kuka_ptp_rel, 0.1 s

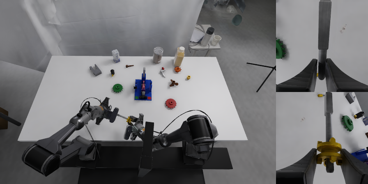R joints 109 106 -38 78 -50 -83, 146 63 88, 73 50 -48, 66 -31 69, 33. L joints -26 58 -26 0 32 89, 204 202 98, 43 -19 -88, -80 37 -47, 10. Camera -173 38 927, 52 -2 -85, -1 -100 2

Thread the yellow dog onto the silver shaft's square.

R: PTP_REL {A1 -0.30, A2 0.33, A3 -0.66, A4 -0.02, A5 0.20, A6 -0.37}
R: GRIP(0.0)
L: GRIP(0.0)
